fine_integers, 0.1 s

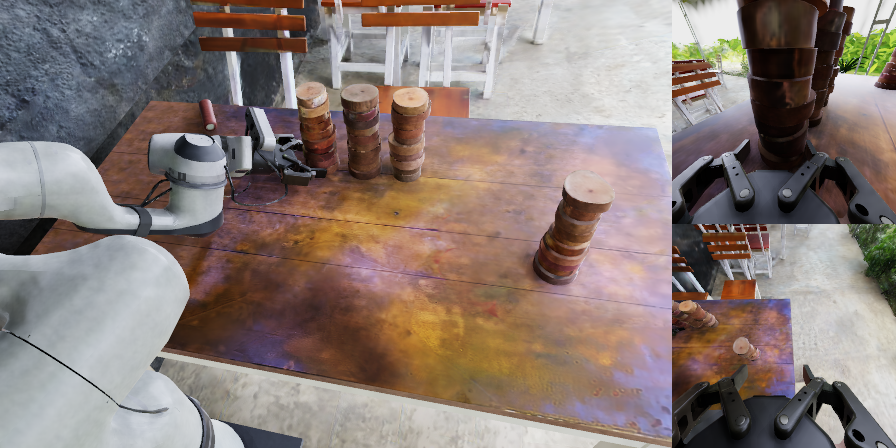R 349 -347 402, 50 -2 -87, -2 -100 1, 88. L 650 284 9, 48 -78 -40, -85 -52 0, 88. Camera -97 -1 707, 62 22 -75, 23 -97 -10
34880,-34729,40225,30198,-204,8037,8780,65008,28394,909,19716,-11066,12924,8780

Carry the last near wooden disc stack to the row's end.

34879,-34728,40229,30198,-204,8037,8780,59460,31979,3255,19613,-11201,12686,8755
